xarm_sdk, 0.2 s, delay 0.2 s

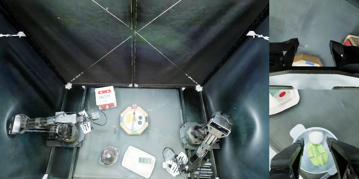R -185 -267 85, 20 28 -94, 78 -62 -2, 44. L 43 296 178, 9 -20 -98, 91 41 0, 64. Camera -206 -10 1247, 44 0 -90, 2 -100 1
right.set_servo_cartesian([-185.0, -267.3, 84.8, -178.7, -20.0, 51.3])
right.set_gripper_position(584)
left.set_servo_cartesian([42.8, 296.1, 178.2, 179.7, 12.5, 113.9])
left.set_gripper_position(850)

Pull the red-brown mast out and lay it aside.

right.set_servo_cartesian([-132.6, -232.8, 99.4, -167.9, -20.0, 50.9])
right.set_gripper_position(532)
left.set_servo_cartesian([42.8, 296.1, 178.3, 179.7, 12.5, 113.9])
